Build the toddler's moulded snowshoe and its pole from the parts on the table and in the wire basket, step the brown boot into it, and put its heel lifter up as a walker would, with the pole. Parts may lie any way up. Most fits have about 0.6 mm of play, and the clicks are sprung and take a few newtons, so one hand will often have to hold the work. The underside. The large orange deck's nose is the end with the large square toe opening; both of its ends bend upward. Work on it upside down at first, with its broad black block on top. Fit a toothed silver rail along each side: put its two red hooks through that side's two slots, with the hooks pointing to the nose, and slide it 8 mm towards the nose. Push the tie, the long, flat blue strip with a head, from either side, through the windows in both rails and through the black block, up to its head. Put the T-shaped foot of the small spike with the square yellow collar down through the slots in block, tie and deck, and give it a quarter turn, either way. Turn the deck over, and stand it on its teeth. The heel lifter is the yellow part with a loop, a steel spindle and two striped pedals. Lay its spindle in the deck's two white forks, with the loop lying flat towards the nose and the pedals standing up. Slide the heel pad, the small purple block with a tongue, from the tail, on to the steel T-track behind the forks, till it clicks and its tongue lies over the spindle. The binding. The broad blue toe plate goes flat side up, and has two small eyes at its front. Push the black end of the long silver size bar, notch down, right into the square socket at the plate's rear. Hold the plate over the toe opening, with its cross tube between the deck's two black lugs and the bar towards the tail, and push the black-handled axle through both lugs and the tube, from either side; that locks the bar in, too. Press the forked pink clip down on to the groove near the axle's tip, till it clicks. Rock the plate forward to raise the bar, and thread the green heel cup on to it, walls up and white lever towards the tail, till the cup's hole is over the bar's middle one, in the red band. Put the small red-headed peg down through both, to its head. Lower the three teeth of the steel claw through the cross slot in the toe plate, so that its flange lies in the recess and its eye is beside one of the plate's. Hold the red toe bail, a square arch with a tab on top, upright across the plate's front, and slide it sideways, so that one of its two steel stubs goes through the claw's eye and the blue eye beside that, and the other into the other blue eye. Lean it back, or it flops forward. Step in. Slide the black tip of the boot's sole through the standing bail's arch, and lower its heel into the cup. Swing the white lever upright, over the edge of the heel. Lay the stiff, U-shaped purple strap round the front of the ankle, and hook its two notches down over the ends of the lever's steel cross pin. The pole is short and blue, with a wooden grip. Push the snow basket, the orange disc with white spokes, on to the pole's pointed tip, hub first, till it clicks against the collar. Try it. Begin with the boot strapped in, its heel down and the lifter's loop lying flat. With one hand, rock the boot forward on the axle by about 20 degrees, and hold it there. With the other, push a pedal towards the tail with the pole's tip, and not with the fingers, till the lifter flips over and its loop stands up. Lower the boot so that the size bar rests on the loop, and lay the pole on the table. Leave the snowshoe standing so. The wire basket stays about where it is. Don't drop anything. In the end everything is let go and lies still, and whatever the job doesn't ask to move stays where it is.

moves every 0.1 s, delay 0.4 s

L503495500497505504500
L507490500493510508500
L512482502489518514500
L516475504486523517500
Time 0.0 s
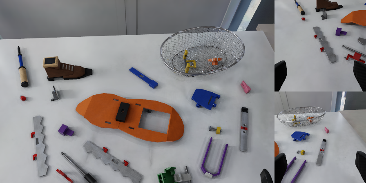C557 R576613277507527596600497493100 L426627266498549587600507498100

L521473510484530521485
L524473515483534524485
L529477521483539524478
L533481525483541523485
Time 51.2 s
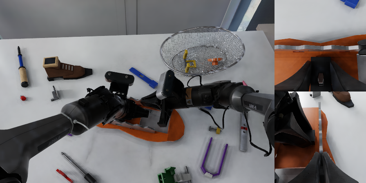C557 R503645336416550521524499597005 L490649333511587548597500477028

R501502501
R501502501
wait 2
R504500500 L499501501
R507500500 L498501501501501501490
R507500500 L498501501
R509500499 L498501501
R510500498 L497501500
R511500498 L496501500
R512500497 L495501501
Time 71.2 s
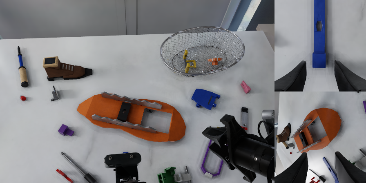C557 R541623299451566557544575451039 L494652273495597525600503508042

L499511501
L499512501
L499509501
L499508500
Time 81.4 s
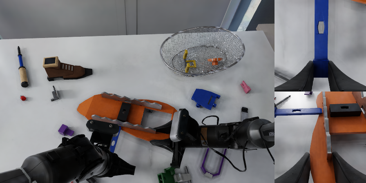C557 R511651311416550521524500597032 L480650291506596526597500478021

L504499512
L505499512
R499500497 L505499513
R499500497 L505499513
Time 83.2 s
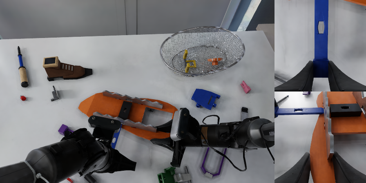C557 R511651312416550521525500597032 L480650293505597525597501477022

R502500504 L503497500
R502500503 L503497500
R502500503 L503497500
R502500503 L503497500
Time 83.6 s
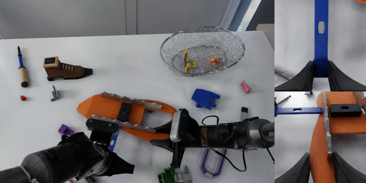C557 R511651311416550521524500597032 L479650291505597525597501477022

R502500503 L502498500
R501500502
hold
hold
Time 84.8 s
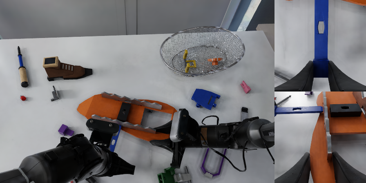C557 R511651311416550521524500597032 L480650291506596527597500477022

L499501500498500501490
L499502501
L499501502
L500501503
L500501503
L500502503
L499502504
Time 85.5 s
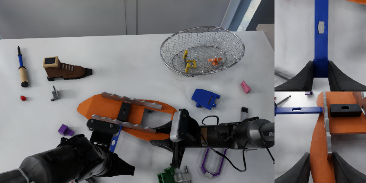C557 R511651311416550521524500597032 L480650291506596526597501475022

L499502504
L499502506
L500501508
L500501508
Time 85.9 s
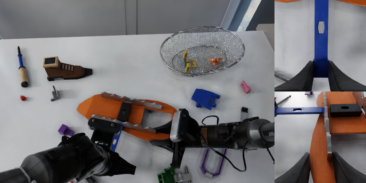C557 R511651311416550521524500597032 L480650292506596526597501475022

L501501508
L501501509
L501501508
L501501509
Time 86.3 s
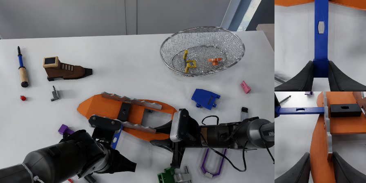C557 R511651311416550521524500597032 L480650293506596526597501475022

L501501509
L501501509
L501501509
L501501509
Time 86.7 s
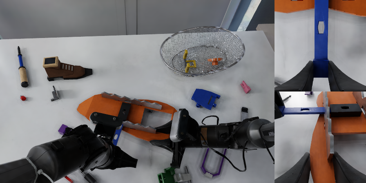C557 R511651311416550521524500597032 L481650296506596526597501475022

L501501508
L501501508
L501501509
L501501508
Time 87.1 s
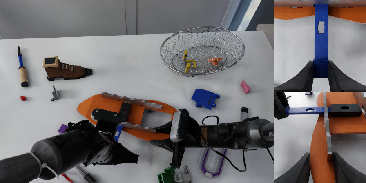C557 R511651311416550521524500597032 L482650298506596526597501475022

L501501509
L501500509
L501501508
L501501508
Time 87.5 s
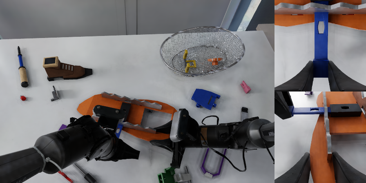C557 R511651311416550521524500597032 L482650300506596526597501475022

L501501509
L501501509
L501500509
L501500509
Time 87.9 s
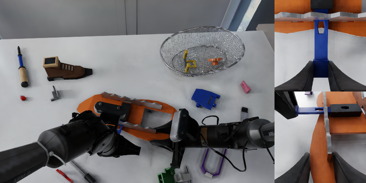C557 R511651311416550521524500597032 L483650303506596526597501475021

L501501508
L501501509
L502501509
L501500509
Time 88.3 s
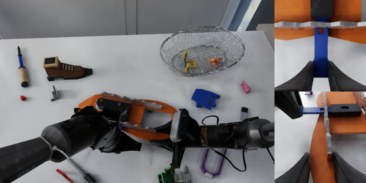C557 R511651311416550521524500597032 L483650305506596526597501475022

L501500509
L501500509
L501500509
L502501510
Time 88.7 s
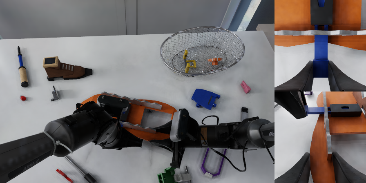C557 R511651311416550521524500597032 L484650308506596526597501475022

L502501511
L502501511
L501501510
L501500509
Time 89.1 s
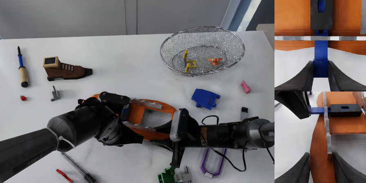C557 R510651311416550521524500597032 L485649309505597525597501475022

L501500508
L501500508
L501500509
L501500509
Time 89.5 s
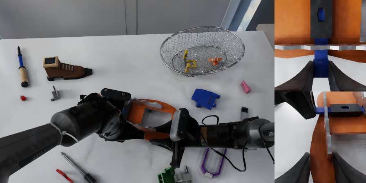C557 R511651311416550521525500597032 L485650313506597526597501475022

L500500506
L500500504
L499501502
L499501502
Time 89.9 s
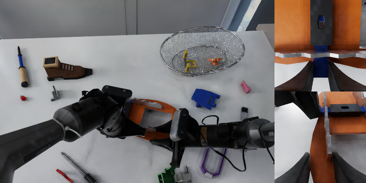C557 R511651311416550521525500597032 L486650315505597525597501475022

L499500502
L499500502
L499500502
hold
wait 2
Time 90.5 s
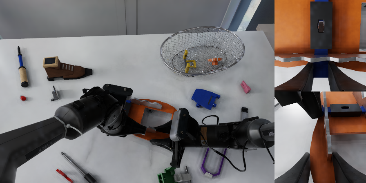C557 R511651311416550521525500597032 L486649316506597525597501475021

hold
hold
R500500499 L499500503501499499490
R500500498 L500500505
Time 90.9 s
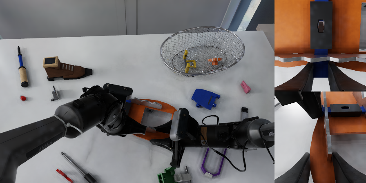C557 R511651311416550521525500597032 L486649316506597524597501475021

R499499497 L501500506
R499499495 L501500506
R499500495 L501500504
R499500496 L500500503
R499500496 L500500503
R499499496 L500500503
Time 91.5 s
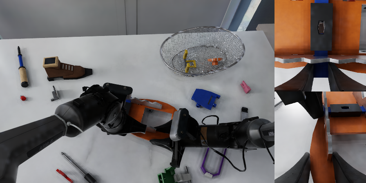C557 R511651311416550521525500597032 L486649316506597524597500475021

R499499496 L500500503
R499500496 L500500502
R499499497 L500500502
R499499498 L500500502
R499499498 L500500502
R499499499 L500500502
R499499499 L500500502
R501499501500500500490 L500500499500500500490
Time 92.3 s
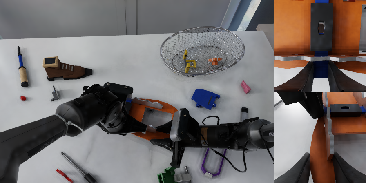C557 R511651311416550522526500597032 L487649317506597524597500475021

R502500504 L501500497
R502500504500501500519 L501500497500500501514
R501500502500501500519 L500500497500500501506
R512493498500500500516 L500487493
R524486498 L501473488499503501500
R543478503498507500500 L493455479497502498500
R555473508496511500500 L484441471494499496500
R559478536493528498491 L466451460488490484500
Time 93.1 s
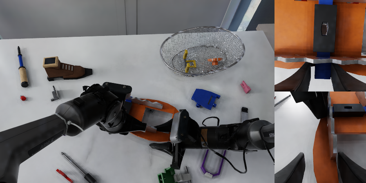C557 R511651310416550521524499597049 L486650317506597525598500478028

R559487561490541496491 L451468451482482474500
R560493574488552497491 L448482452484475466500
R563492578488557500495 L455484458489472463500
R566488570489559504495 L463482469498468463500
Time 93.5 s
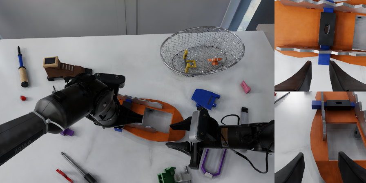C557 R524645310419553525528497596048 L483636315510596525598494483027

R567485562490559507500 L465481476504466465500
R565484549490559511500 L465485481508465471500
R563483540491559514500 L465488485510466476500
R558484528491558517500 L471493487509472482500
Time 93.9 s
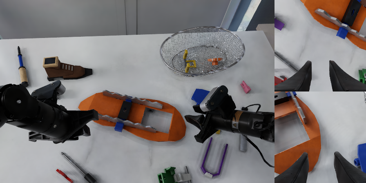C557 R541645329443563553570503571037 L464628302537591520589459521027

R554485519491557519500 L477495489508478487500
R547488509492556521500 L491497491505490493500
R541489501492556522500 L502497493504498497500
R532491493492555524500 L508498494503504499500
